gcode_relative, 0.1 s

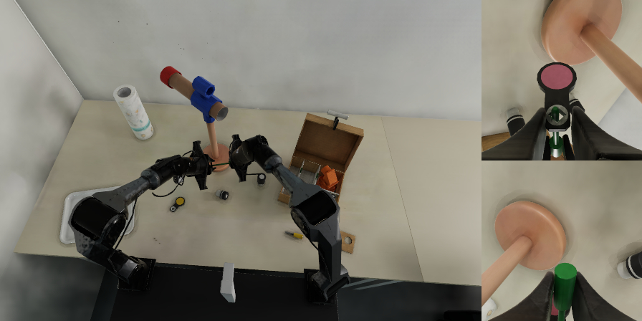R 381 10 134, 24 33 -91, -92 -22 -32, 14. L 361 88 141, 47 -42 -78, 88 21 42, 20. Camera -97 -41 1021, 48 2 -88, 6 -100 1

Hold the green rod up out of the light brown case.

T1 G91 G1 X0.2 Y0.4 Z0.5 A0.0 B0.0 C0.0 S0.0
T2 G91 G1 X0.0 Y0.0 Z0.0 A0.0 B0.0 C0.0 S0.0
